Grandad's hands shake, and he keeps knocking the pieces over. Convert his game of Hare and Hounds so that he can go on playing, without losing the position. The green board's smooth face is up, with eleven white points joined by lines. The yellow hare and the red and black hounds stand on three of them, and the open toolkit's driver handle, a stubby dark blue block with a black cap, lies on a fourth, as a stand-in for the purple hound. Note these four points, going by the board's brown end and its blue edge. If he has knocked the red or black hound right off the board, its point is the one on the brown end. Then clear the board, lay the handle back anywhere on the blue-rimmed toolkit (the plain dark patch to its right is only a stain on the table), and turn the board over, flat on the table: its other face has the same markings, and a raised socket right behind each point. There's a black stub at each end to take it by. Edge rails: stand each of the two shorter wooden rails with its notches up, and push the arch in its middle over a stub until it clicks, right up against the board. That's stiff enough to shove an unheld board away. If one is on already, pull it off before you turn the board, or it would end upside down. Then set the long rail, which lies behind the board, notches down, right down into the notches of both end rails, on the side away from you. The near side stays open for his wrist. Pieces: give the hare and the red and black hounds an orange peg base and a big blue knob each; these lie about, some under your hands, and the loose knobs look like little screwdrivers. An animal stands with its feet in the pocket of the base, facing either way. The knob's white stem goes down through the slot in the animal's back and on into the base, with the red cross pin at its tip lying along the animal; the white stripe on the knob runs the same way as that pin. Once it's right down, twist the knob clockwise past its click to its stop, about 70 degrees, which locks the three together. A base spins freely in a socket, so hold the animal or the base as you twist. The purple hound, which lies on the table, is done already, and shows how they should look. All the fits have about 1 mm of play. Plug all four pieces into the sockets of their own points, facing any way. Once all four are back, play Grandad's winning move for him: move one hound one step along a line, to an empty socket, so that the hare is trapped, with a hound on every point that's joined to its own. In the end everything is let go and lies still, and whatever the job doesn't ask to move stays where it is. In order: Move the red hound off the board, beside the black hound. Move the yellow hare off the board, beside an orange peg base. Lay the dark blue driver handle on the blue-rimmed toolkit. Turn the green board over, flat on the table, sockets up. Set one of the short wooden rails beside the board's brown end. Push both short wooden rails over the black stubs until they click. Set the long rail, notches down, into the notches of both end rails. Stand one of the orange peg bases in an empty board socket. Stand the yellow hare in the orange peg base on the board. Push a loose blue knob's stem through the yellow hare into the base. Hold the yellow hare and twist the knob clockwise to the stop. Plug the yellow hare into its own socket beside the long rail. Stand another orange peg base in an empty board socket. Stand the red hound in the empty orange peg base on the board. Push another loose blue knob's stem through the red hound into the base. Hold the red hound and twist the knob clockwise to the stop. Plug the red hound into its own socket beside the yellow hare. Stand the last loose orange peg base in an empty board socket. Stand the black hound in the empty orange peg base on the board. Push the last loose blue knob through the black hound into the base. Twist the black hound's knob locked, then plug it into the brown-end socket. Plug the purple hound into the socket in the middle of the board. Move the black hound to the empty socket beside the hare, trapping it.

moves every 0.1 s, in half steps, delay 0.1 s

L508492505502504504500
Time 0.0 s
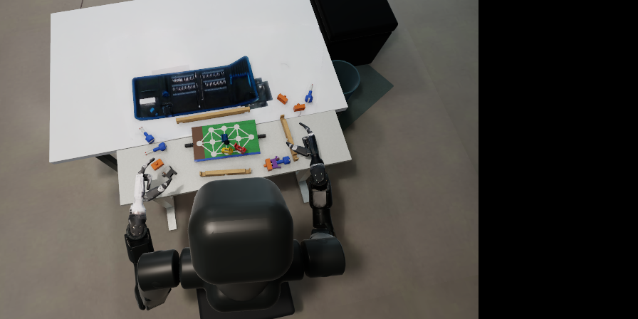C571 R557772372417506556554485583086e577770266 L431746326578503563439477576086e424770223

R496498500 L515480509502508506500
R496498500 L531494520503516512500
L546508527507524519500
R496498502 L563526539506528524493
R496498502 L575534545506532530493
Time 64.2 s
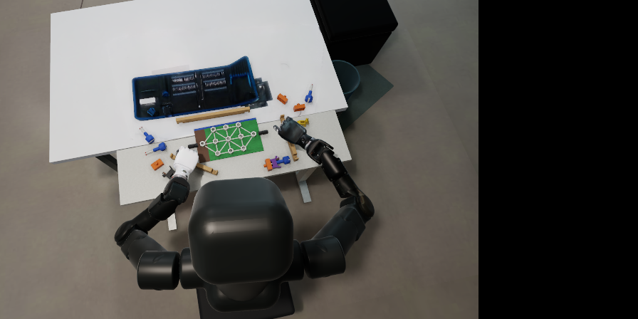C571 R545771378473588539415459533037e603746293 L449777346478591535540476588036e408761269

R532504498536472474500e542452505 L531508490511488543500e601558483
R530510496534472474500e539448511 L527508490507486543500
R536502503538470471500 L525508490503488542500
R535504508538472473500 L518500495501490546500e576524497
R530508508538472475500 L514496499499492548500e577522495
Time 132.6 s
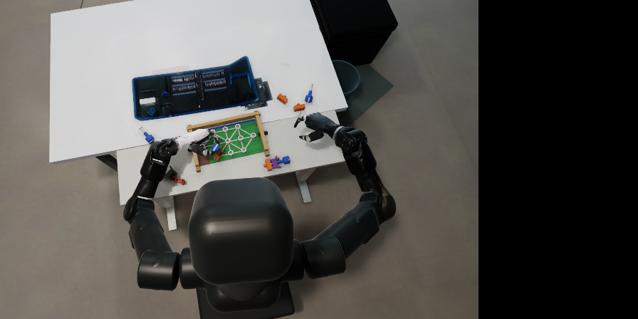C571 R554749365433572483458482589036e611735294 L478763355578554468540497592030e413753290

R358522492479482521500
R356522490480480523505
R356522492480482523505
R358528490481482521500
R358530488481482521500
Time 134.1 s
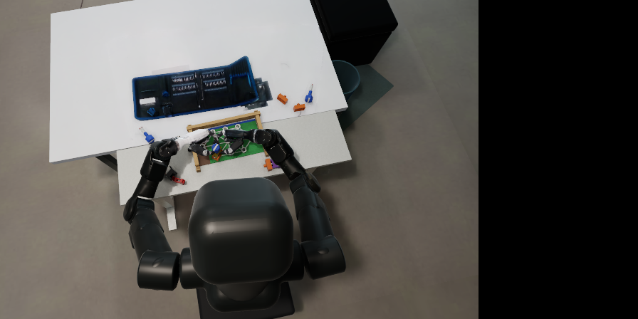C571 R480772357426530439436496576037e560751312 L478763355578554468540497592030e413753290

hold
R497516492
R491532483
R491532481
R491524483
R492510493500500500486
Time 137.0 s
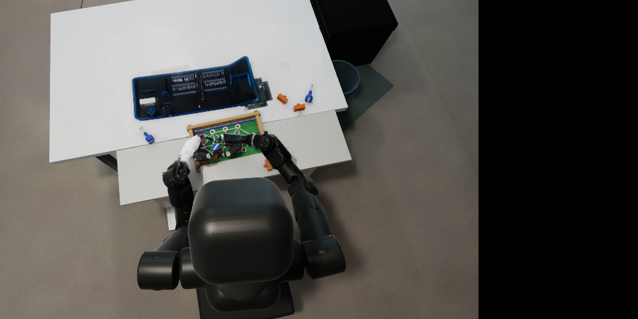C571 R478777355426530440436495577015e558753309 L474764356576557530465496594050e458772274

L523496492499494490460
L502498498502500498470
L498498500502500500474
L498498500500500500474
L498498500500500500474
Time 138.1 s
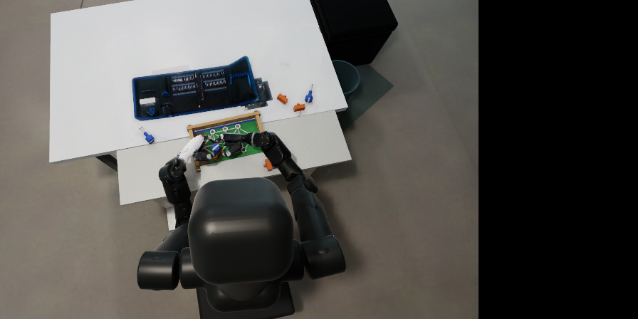C571 R479777355429530437432495574015e557751311 L477763355585552506495497600031e453771278

R498498500500490500490 L496502504500548504490
R498500500500490500490 L498504502498550504490e408462550
R498498500500492500490 L498504502498550506490e414454552
R498498500498492500490 L498502502500548506490
R498500498498490500490 L498502504500548504490
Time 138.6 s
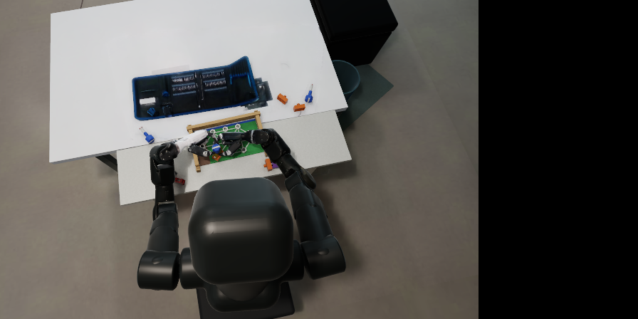C571 R479777355433530432427495569015e555748315 L477764355580553471537497593031e434763289

R498498500500490500490 L498500504498548504490e445430564
R498498500500492500490 L498500504498548506490e451420569
R498498500500492500490 L500500504500548506490
L500498506500528504490
L500496506498510504490
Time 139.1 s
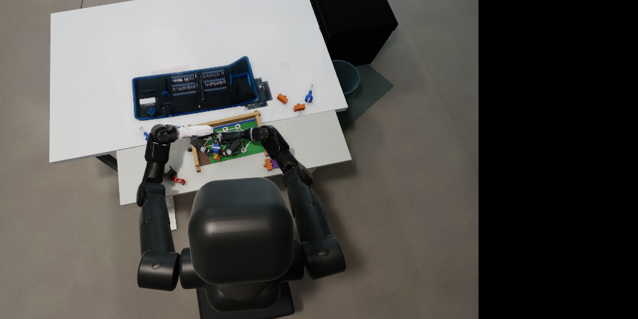C571 R479777355438530427423495564015e552745317 L478764355562553442570496571031e424748303

hold
hold
hold
hold
R498500498500500500530
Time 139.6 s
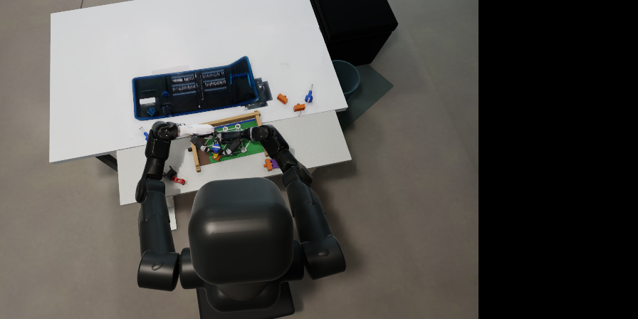C571 R479777355438530427423495563015e552745318 L478764355560553440572498570031e424745306

R500500500500500500530
R500500500500500500518
R500500500500500500505
hold
hold
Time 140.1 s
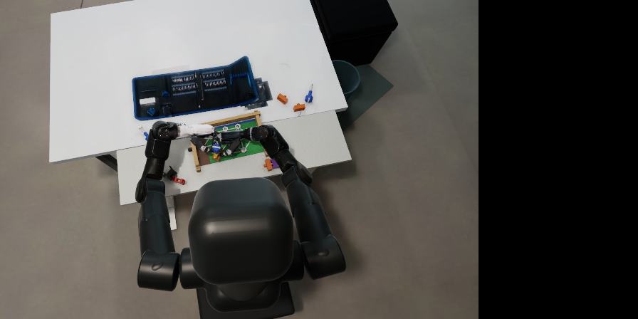C571 R478777355439530427423495563034e552745318 L478763355560553440572498569031e424745306

hold
R504492504
R510486507
R513472517
R514462527
R510472523
R507486515
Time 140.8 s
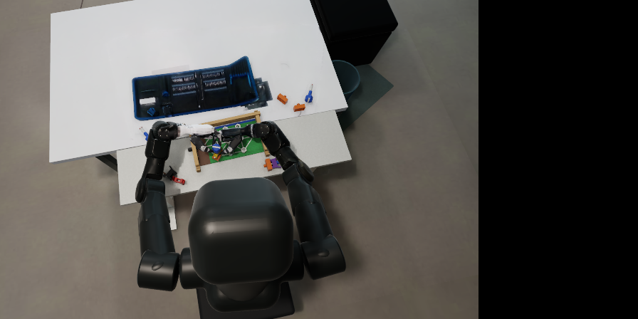C571 R480772357440530426422495562034e552743320 L478763355560553440572498569031e424745306

R506498504
R504502502
R504502502
R504500502
hold
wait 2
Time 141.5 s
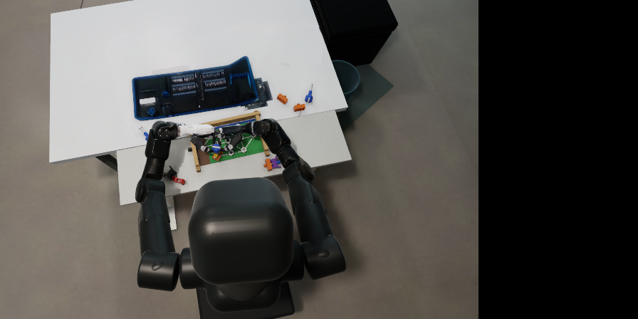C571 R480771358439531427422495562034e553741320 L478763355560553440572498569031e424745306

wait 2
R510490507500502500500
R517480513
R543482513500508500500
R563490510498514498500 Le476486500
R598496507498522498500 Le470482500
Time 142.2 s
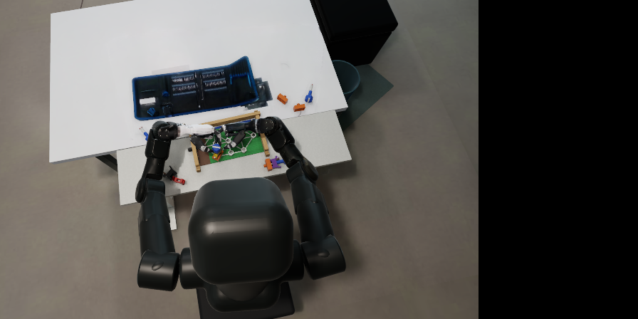C571 R485767360437530429424495565034e558742320 L478763355560553439572497569031e424745306

R622504504498528498500 L494504500
R638502506500530498500e628518445 L496500502
R642500504500532498500e626506443
R648498506500532496500 L500492500e468476502
R644494504500532498500 L500482500e462468503
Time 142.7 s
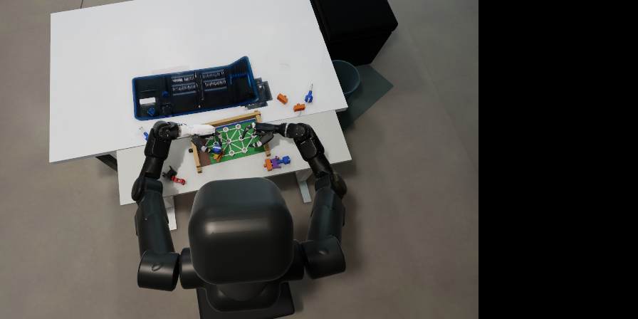C571 R515764361421529446443496582035e585746308 L479763354560552439572497569031e421742306

R642488506502532502500 L494478500
R638484506504532502500 L498472502
R638480506504532502500 L500472500
R636476505504532504500 L502474500
R636474507504534504500 L504468500500498500490e476470506
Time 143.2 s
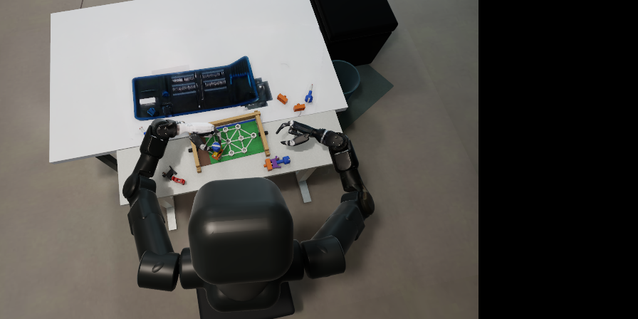C571 R548757364408525470467491594035e604744294 L478758355559554440572498569031e415737307

R634472509506534504500 L504462502e471462508
R620474508506530506500 L501454520502490502490
R608476508504526506500 L505448536502480500490
R582494508504520504500 L516456557502466498490
R562508506504516502500 L521468576502456498490
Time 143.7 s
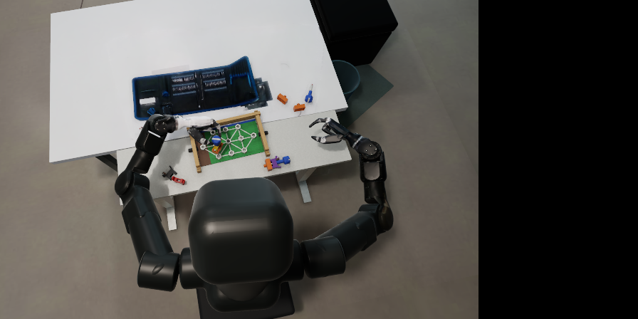C571 R575750366402520493490486598035e614740284 L479749362567554449561499579031e413732309

R532510502502510502500 L521484578500454498490
R510506501 L523494578500454496490
L527512574500456496490
L529528570498458498490
L525544544498474498490
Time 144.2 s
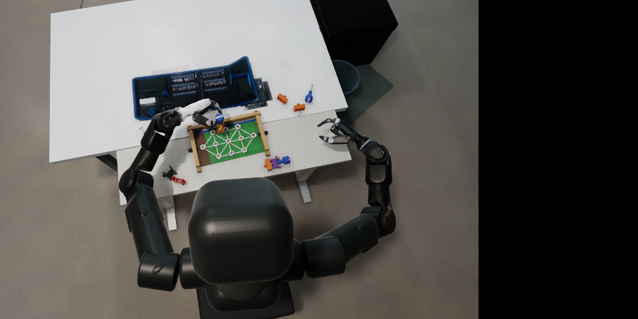C571 R578751367402520497494486599035e615740282 L481748381581555480526497596031e416733310

L521554517498488498490
L510540503
L506520498
L504506498
L506500500
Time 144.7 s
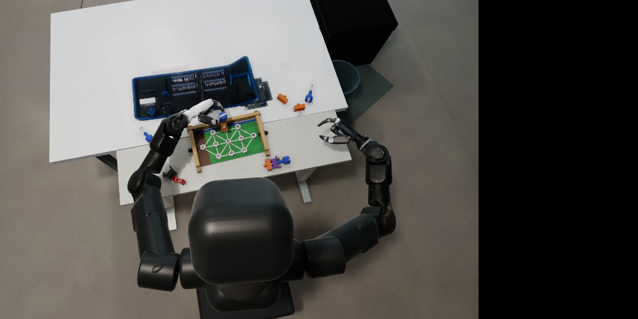C571 R578751367402520497494485599035e615740282 L483756386583554487517499599031e421737310

L506500500
L506502500
L504500498
hold
hold
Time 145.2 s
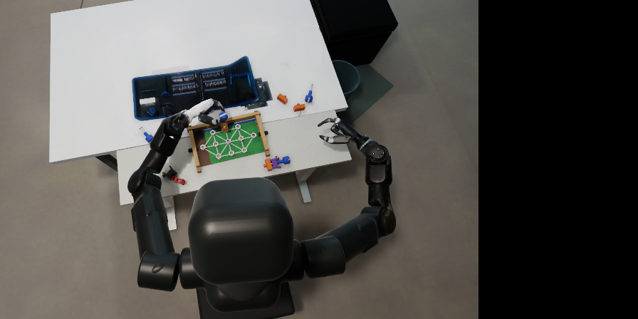C571 R578751367402520497494485599035e615740282 L484756386583554487517498599031e421737310

hold
hold
L500500496
L501500490502500498490
L501514492
L498532494
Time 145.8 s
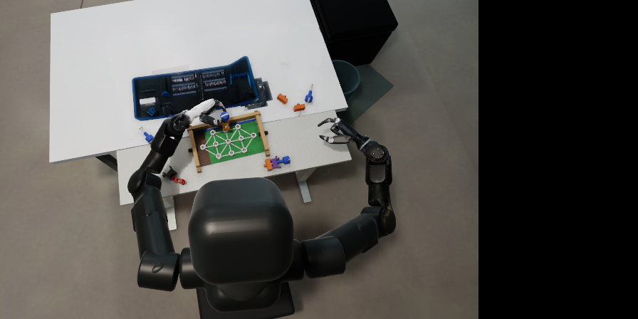C571 R578751367402520497494485599035e615740282 L485755384584553487518496598031e421737310

L496526498
L498514498
L500506498
hold
hold
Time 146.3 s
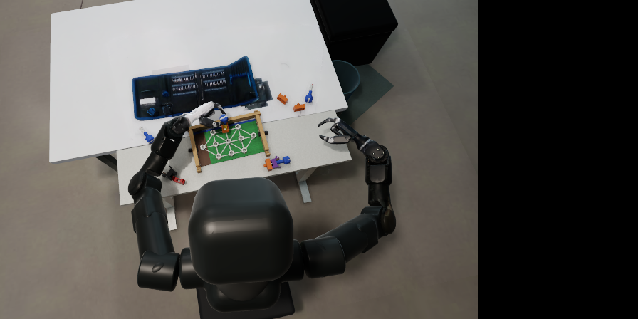C571 R578751367402520497494485599035e615740282 L484759384584553487517497599031e421739309

hold
L500500502
L500496504498500498490
L500504500
L500512496500500500490
L502512498
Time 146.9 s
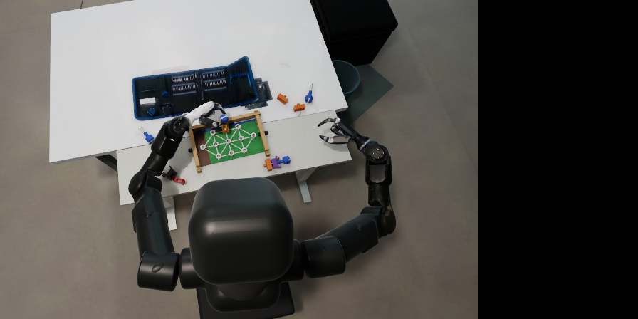C571 R578751367402519497494485599035e615740282 L484759385584553487517497599031e421739309

L500512502
L500514502
L498520500
L500516498
L500510498
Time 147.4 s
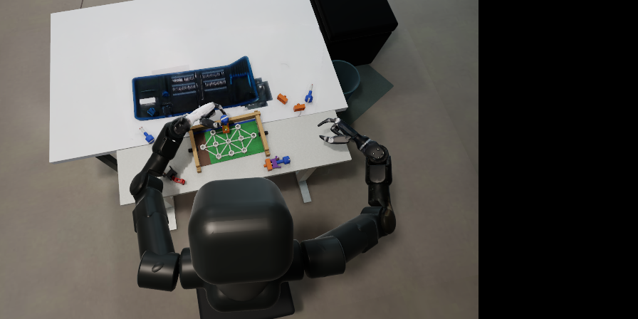C571 R578751367402519497494485599035e615740282 L485762385584553487517497599031e422740309

L498504500
hold
hold
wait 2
L500508498
L500514498
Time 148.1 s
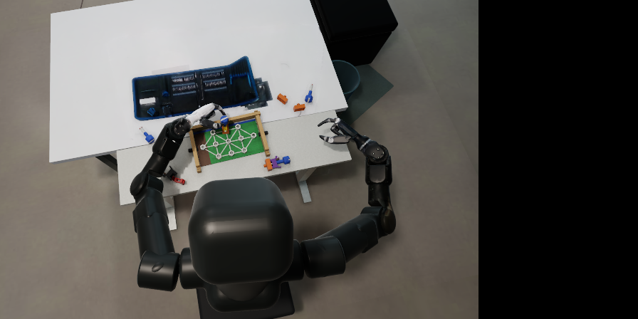C571 R578751367402519497494485599035e615740282 L484762385584553487517497599031e422740308

L500512500500500500531
L500506500500500502531
L500502500500500502521
L500502500500500500506
hold
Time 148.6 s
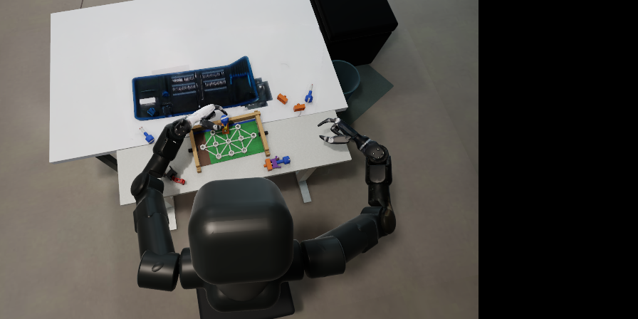C571 R578751367402519497494485599035e615740282 L484764384584553487517497598050e422740308

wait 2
L496490500
L492480497
L484466501
L474456506
L479466509
L489482507
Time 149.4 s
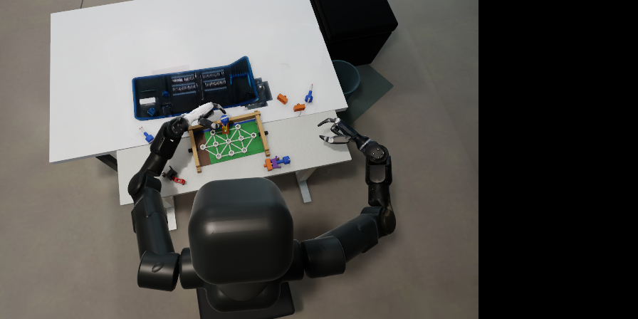C571 R578751367402519497494485599035e615740282 L483759384584553487517497598050e420739309

L498496502
L498498500
hold
R498484504500498496500 L488484499
R494468506503498492500 L480470503
R484470523512496473500 L454462497500496498500
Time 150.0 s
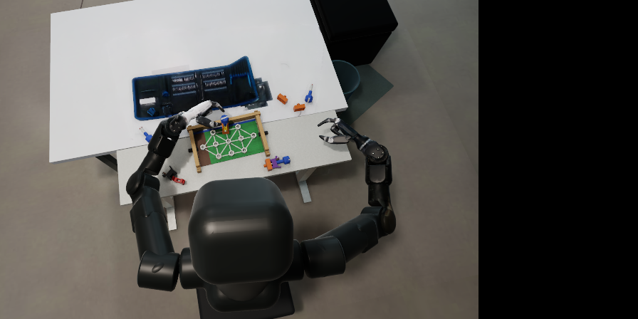C571 R578751367402520497494486599035e615739283 L481756385584553486518497598050e418737308

R475478540523492457500 L435456487502494498500
R467488548525490452500 L402464469504492500500
R462494550527490452500 L379474455502490500500
R462500550527490454510 L365484447502488500500
R462504550525490454510 L364490442502486500500
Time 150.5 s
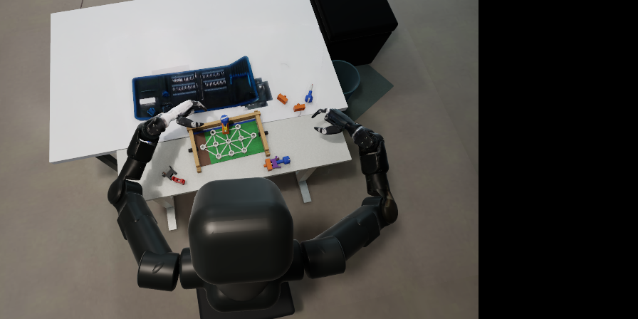C571 R573751378420559500479472594038e614734292 L460745377586551492512494599051e402734298

R460510549525490454514 L364498436502486500500
R458510551525490454511 L366500435502488500500
R456512549525490454514 L364506434500488502500
R456512549525490454511 L364510434500486502500
R458516551523490456514 L374518437502486502500
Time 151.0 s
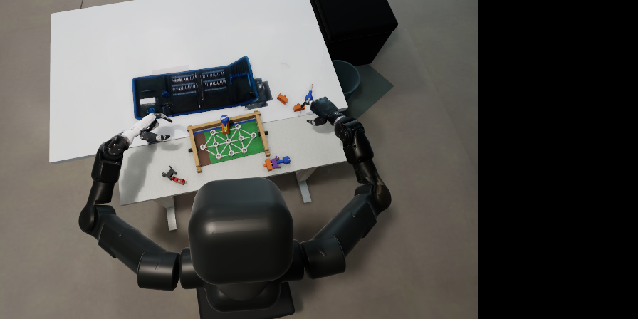C571 R566756388449586509461467586054e609732301 L432743364587549501504491599051e387733280

R460518551523490456511 L384528440500488500500
R460520551523492454508 L415544456498490500500
R460522551523492454505 L444556472498492502500
R456522551525490456500 L475536486
R458524551525492456500 L492518495
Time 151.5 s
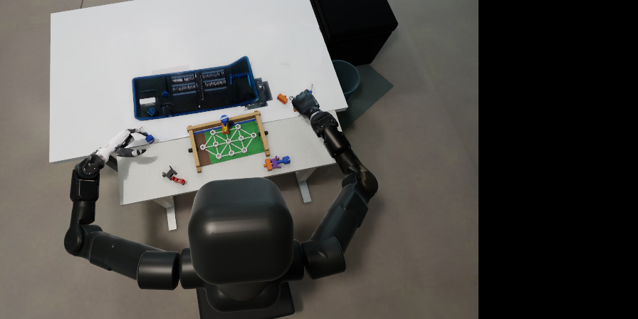C571 R559763400488596526441472576065e599732311 L411750353586550507498490599051e380731265

R458528551523492454500
R456530551523492454500
R458534553523492456500
R458540553523492456500
R469546546516494465500
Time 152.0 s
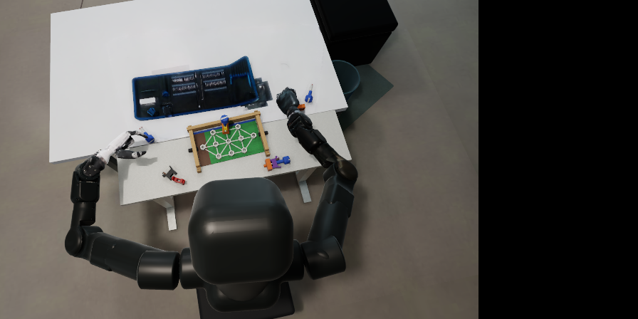C571 R553773414530583548426488567065e583734319 L411752353586550507497490599051e381732264

R475550536512494477500
R487526521507498488500 Le506510500
R492506505 Le506510500
R494492506
R500490506
